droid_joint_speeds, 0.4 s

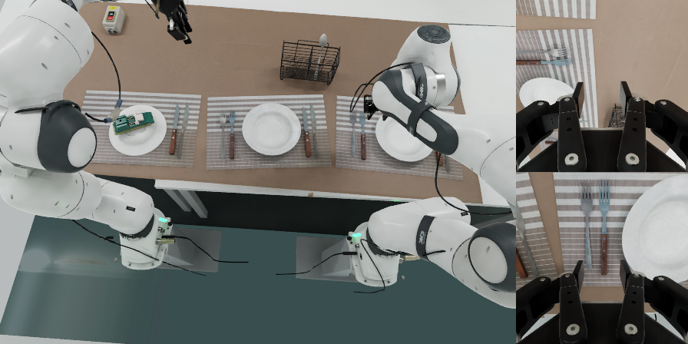R joints 14 -35 -5 -151 -4 117 14, 351 -353 158, 0 0 -100, -3 -100 0, 46. L joints -16 -9 0 -110 -13 105 -103, 512 253 290, 2 -23 -97, 100 8 0, 42. Camera -184 -3 1022, 35 2 -94, 7 -100 1

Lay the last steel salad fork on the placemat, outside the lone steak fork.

[0.01, 0.00, -0.01, 0.00, 0.00, 0.00, 0.00, 0.48, 0.00, 0.00, 0.00, 0.00, 0.00, 0.00, 0.00, 0.52]
